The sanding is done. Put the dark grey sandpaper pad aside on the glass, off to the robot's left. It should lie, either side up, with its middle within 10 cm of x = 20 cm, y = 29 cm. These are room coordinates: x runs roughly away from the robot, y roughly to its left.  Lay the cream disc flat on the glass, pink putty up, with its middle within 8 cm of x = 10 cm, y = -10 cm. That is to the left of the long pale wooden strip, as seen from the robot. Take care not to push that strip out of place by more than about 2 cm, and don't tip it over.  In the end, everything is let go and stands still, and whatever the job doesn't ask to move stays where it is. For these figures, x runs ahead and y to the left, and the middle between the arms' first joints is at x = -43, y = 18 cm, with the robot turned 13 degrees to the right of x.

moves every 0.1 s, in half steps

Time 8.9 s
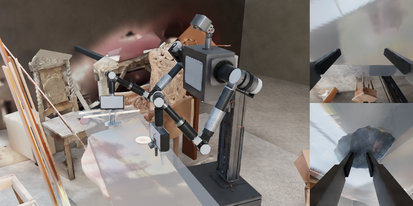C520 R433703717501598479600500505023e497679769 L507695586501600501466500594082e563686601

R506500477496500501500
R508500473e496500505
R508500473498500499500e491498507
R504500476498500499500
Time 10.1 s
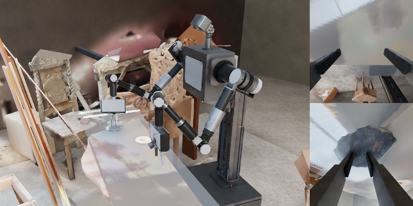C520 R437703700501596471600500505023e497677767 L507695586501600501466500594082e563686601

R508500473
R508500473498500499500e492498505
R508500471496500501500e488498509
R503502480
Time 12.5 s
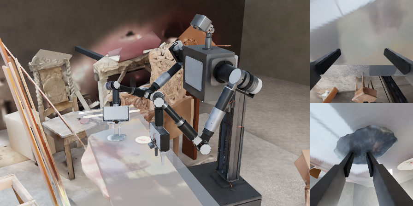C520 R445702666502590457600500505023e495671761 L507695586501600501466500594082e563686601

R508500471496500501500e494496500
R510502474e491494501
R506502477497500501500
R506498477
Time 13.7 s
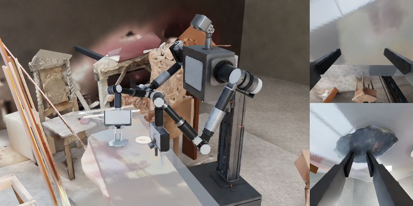C520 R449702649502587450600500505023e494667756 L507695586501600501466500594082e563686601

R508500477
R507500475497500501500
R510498474496500501500e497494497
R510500474e495492496
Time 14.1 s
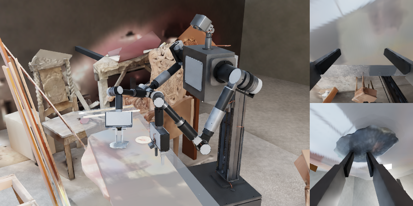C520 R451702643503585448600500505023e495665754 L507695586501600501466500594082e563686601

R507500475497500501500
R510500474
R511500474496500499500
R508500477
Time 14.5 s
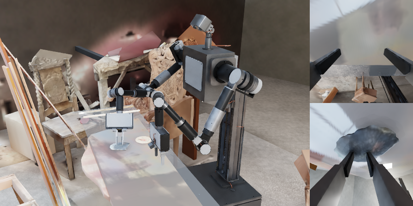C520 R452702638502584446600500505023e495664752 L507695586501600501466500594082e563686601

R508500477498500499500
R511498474496500501500
R511500474e498492495
R511502474498500499500e494488494
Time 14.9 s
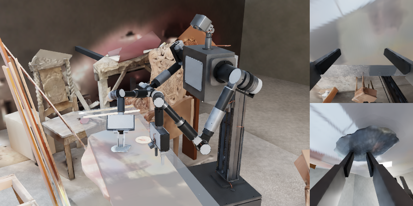C520 R455702632502583444600500504023e496662750 L507695586501600501466500594082e563686601

R509502476498500499500
R509500476496498501500
R509500476
R508500477
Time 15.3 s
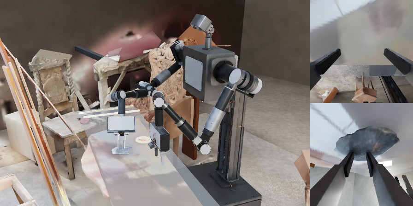C520 R456702627502581442600500505023e496660748 L507695586501600501466500594082e563686601

R507490488
R503482497
R503478503498500499533
R506474506498500499533
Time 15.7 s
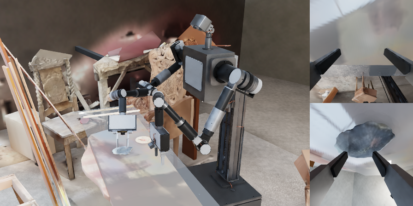C520 R458698627503581442600500505051e497658747 L507695586501600501466500594082e563686601

R507474505500500500509
R506476506
R506474506
R506476506
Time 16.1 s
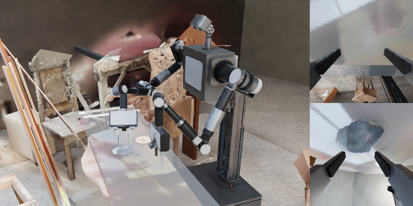C520 R460693628503581442600500505056e496659747 L507695586501600501466500594082e563686601

R503486503
hold
hold
hold
R539502510506488502500e501504503
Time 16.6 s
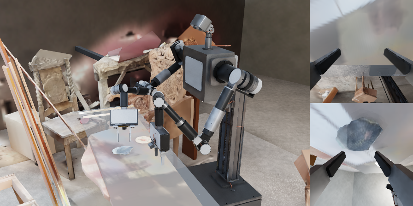C520 R461692629504582443600500507056e496659748 L507695586501600501466500594082e563686601

R624510539521456506500e498508506
R678520571533432510500e494506506
R637522569528446510500e494506506
R552512532512478507500e497502503
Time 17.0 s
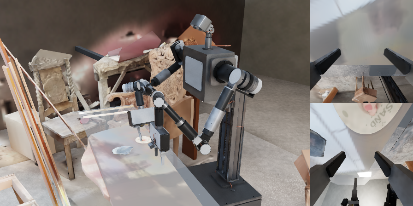C520 R490695641518591463590500543056e495660749 L507695586501600501466500594082e563686601

R507502505
hold
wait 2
R501512504
R498522510500502500500
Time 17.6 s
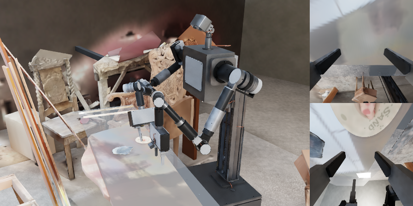C520 R490697642517592464590500543056e495661749 L507695586501600501466500594082e563686601

R500526513500504500500
R500526513
R500526513501504498500
R499516508
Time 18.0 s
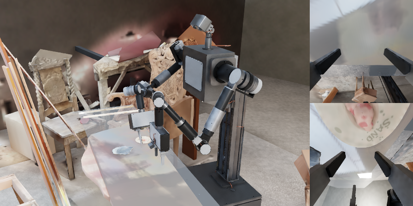C520 R490702644517592464591500541056e496665752 L507695586501600501466500594082e563686601

R500512506
R497514508
R494510511
R493504512
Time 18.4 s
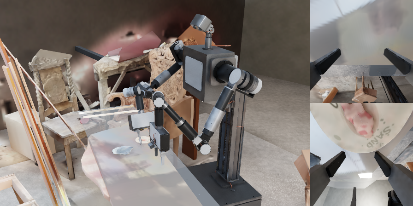C520 R489704646517591463591500540056e496667754 L507695586501600501466500594082e563686601

R491502518500498500500
R487502523500496500500
R483502524500494500500
R483500524
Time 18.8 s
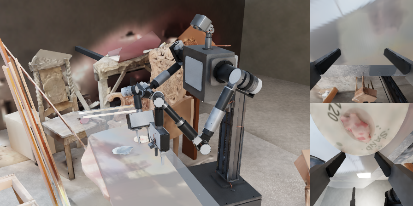C520 R487704650518591463590500543056e494668758 L507695586501600501466500594082e563686601

R485500524500496500500
R485502524500494500500
R485502522499494502500
R489502517
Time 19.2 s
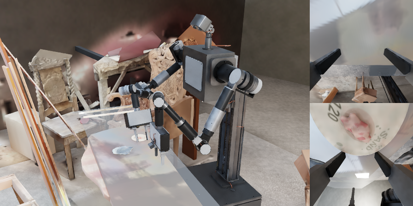C520 R484704655519591464588500547056e491669761 L507695586501600501466500594082e563686601

R488500517500496500500
R484500520500494500500
R484500522500494500500
R481500523500494500500
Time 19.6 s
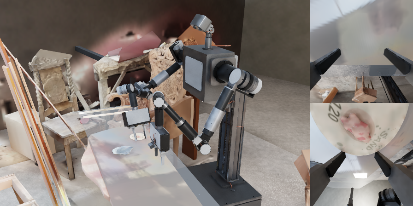C520 R481704659521591464586500551056e489670764 L507695586501600501466500594082e563686601

R482500521500494500500
R484502522
R487500519500496500500
R485500518
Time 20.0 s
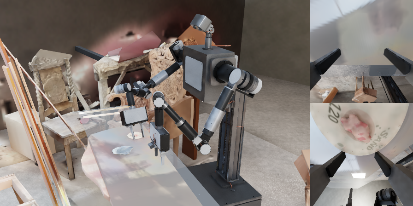C520 R478704663522591465584500554056e487670767 L507695586501600501466500594082e563686601

R482502521500496500500
R482500521500494500500
R480500520500494500500e500504506
R479502522500494500500e502504505
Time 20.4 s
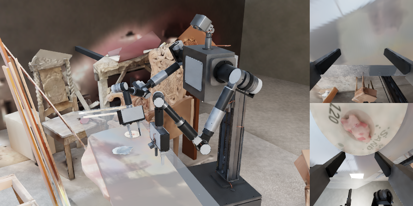C520 R473704668523591466582500557056e486670769 L507695586501600501466500594082e563686601

R482500521
R486500516500498500500
R484500515500496500500
R482500519500496500500
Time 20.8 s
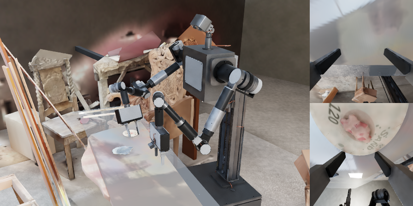C520 R470704672525591467581500559056e485671771 L507695586501600501466500594082e563686601

R480502520500496500500
R480500520500496500500
R480500520500496500500e501502504
R480502520500496500500e503504503
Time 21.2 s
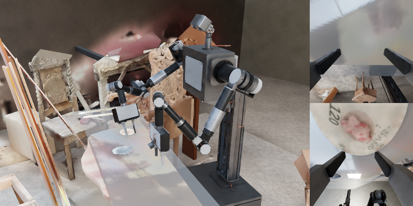C520 R466704676525591468578500562056e483671773 L507695586501600501466500594082e563686601

R486500514
R486500516500498500500
R482500519500496500500
R481500518
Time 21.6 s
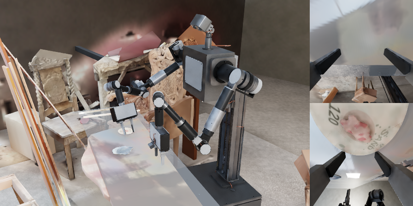C520 R463704680526591468577500563056e482671775 L507695586501600501466500594082e563686601

R478500520502496501500
R478500520e500500500
R478500520499496502500e504504501
R487500512
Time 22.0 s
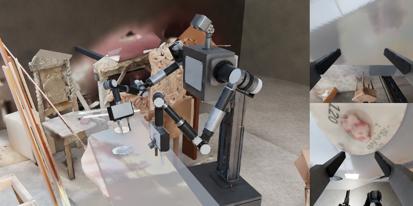C520 R458704684526592469575501566056e481670776 L507695586501600501466500594082e563686601

R484500515
R481500518500498500500
R480500520
R481500518500498500500
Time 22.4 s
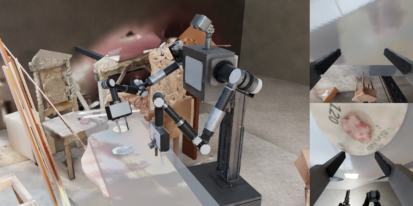C520 R454704688527591469575500567056e480670778 L507695586501600501466500594082e563686601

R479502518500496500500e501500498
R478502520e503500497
R486498514
R486500514
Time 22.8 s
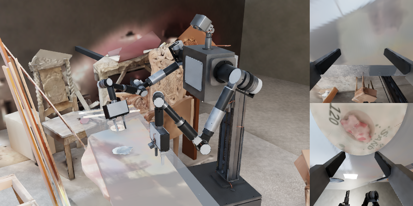C520 R450704692527592470574500568056e480670779 L507695586501600501466500594082e563686601

R481500518500498500500
R478500520
R479500518
R481500518500498500500e498498499
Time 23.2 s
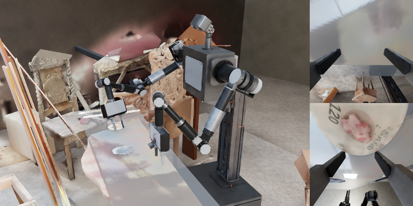C520 R446704696527592470573500569056e478669781 L507695586501600501466500594082e563686601

R480500520e499498497
R484500514500498500500
R495494502
R501486496
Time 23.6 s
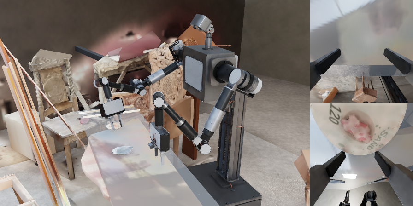C520 R444703698528592471572500569056e478668781 L507695586501600501466500594082e563686601

R506478494500500500516
R506474494500500500516
R505474493
R505474493e508494477
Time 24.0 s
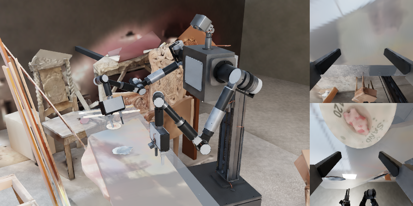C520 R444698697528592472572499569071e477667779 L507695586501600501466500594082e563686601

R506476494e510496478
R509474488498500499511
R507476492500500500511
R506474494
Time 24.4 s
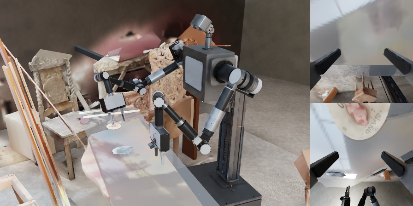C520 R446693696528592472572499569082e478665776 L507695586501600501466500594082e563686601

R507474492
R505474491
R504484495e505496485
R501496498e509502488
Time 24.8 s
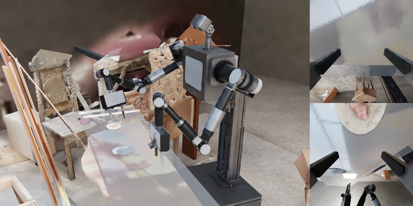C520 R447689695528592471572500569082e478664773 L507695586501600501466500594082e563686601

hold
hold
hold
hold
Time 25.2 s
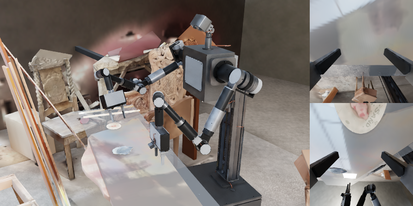C520 R447689694528592471572500569082e478664773 L507695586501600501466500594082e563686601

hold
hold
hold
hold
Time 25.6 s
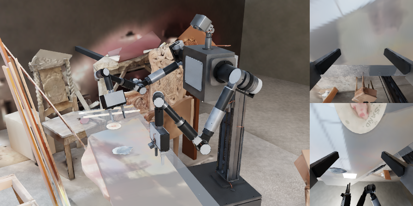C520 R447689694528592471572500569082e478664773 L507695586501600501466500594082e563686601

hold
hold
hold
hold
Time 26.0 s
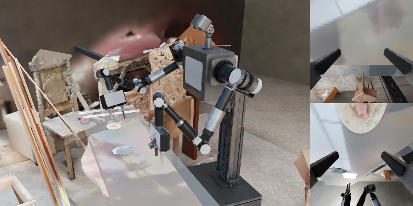C520 R447689694528592471572500569082e478664773 L507695586501600501466500594082e563686601

done
